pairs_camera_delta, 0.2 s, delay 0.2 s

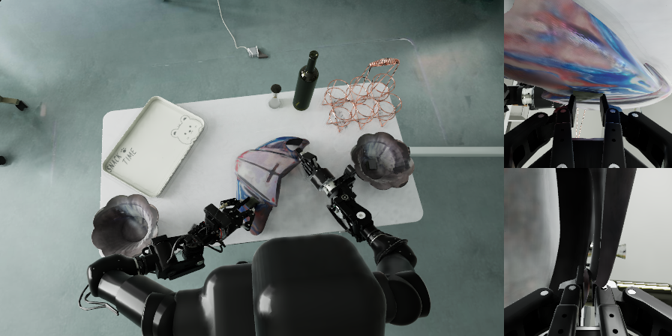R 177 -59 1175, -53 -72 45, -8 -48 -87, 10. L -4 123 1092, 64 -44 63, -74 -57 36, 33. Camera 1166, -1 -31 -95

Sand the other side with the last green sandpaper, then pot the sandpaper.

R: position x=+1 y=+7 z=+8 rotation rx=-1.3 ry=+0.8 rz=-0.5 grip=-10 | L: position x=+23 y=+13 z=-9 rotation rx=+2.0 ry=-0.2 rz=+6.3 grip=-33
